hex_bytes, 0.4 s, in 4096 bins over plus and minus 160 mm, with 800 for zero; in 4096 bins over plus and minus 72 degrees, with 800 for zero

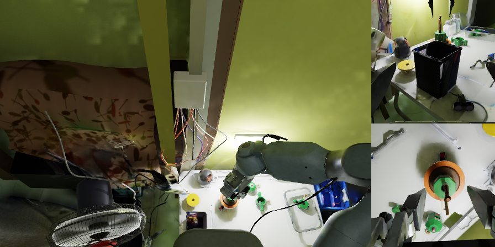R 184 1154 345, -8 99 -7, -71 -1 71, 52. L -38 1172 174, 75 9 65, 65 0 -76, 100. Camera 1300, 0 87 49, 100 0 0

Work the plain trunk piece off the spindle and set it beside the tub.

7C680286480080080070E80080080080080080000A
